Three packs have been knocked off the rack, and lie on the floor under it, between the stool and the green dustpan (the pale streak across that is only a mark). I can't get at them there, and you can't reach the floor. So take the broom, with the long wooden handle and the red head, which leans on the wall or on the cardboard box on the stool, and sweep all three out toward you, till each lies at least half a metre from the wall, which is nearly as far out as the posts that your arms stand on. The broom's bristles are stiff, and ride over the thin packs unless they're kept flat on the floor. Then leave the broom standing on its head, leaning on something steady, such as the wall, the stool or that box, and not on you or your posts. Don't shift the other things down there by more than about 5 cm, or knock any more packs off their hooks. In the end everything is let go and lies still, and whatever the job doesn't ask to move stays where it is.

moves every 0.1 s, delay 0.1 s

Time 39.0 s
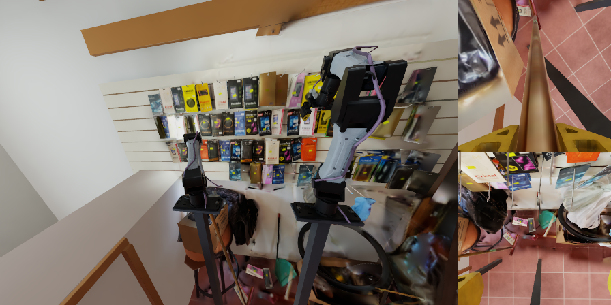C521 R602524412505587548599503484082 L457665411518598496569485429022

L534495482502498502490
L536495481502498502490
L537496480502497502490
L534496483502495502490
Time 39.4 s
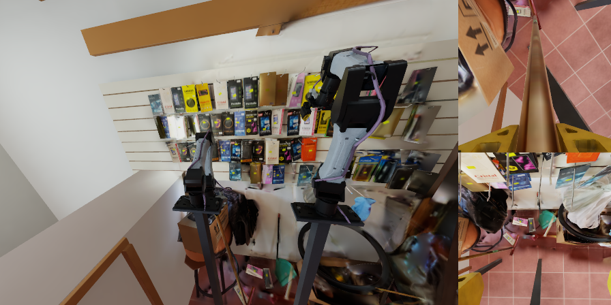C521 R602524412505587548599503484082 L469663405515599498567489426022

L535495489502494501490
L538493496501494501490
L538491500501494500490
L541487506501496501490
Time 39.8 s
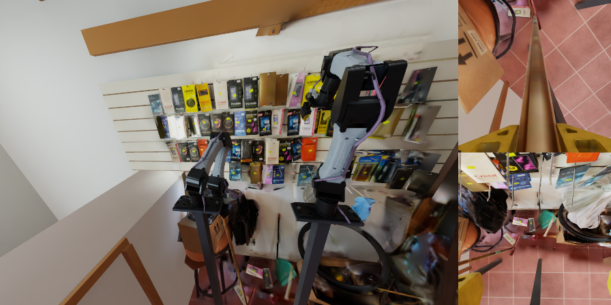C521 R602524412505587548599503484082 L480661399511599500565493425022

L542483510502497501490
L542480512502498501490
L537480508503501501490
L533482505504504501490
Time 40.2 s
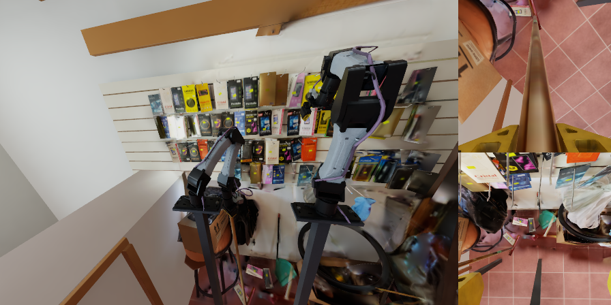C521 R602524412505587548599503484082 L492658399506600500563496423022

L527483504504509500490
L524483505504514500490
L517484507503518500490
L515485508504522500490
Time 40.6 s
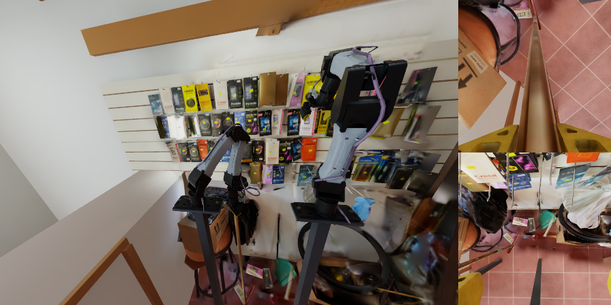C521 R602524412505587548599503484082 L498656398504600503555500417022

L513486509504525500490
L512486511505527500490
L512486513506528499490
L512485514507528499490
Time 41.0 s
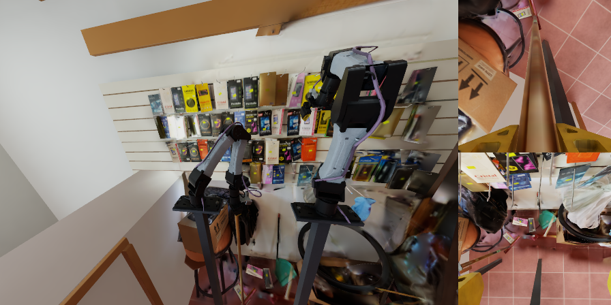C521 R602524412505587548599503484082 L498654398501600502536501407022

L513485514508528498490
L514484512509528498490
L514484512510527498490
L514484512511527498490
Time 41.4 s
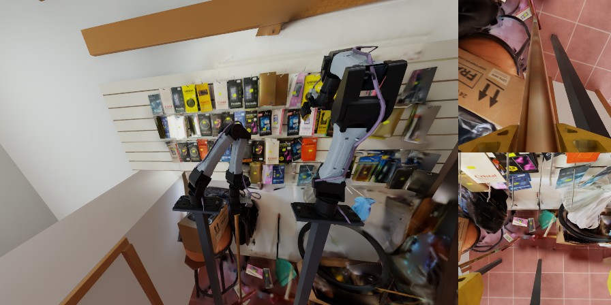C521 R602524412505587549599503484082 L498653397500600504511504401022

L511485515511526498490
L509485517512526497490
L507487520512524497490
L507487523513523496490
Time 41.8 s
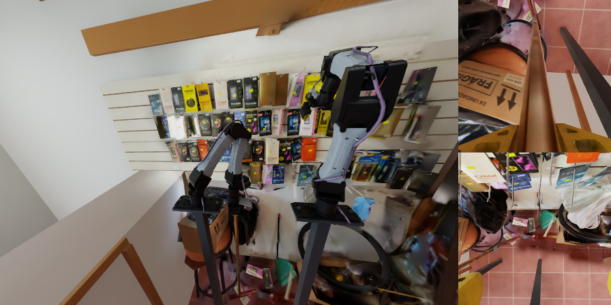C521 R602524412505587549599503484082 L496651396500600507487507401022

L508489525513519495490
L509490526514516494490
L511492527514512494490
L512494527515510494490
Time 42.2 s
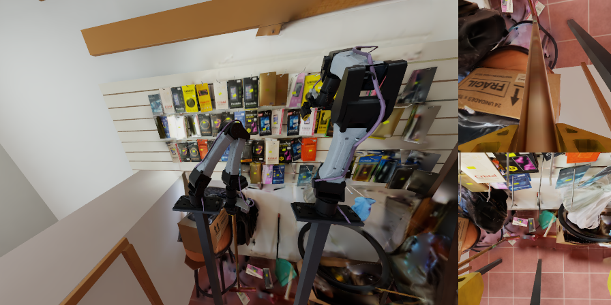C521 R602524412505587549599503484082 L493651397501599510469510406022

L512497527515508494490
L510499526515506494490
L508501524514505494490
L506501521512505494490
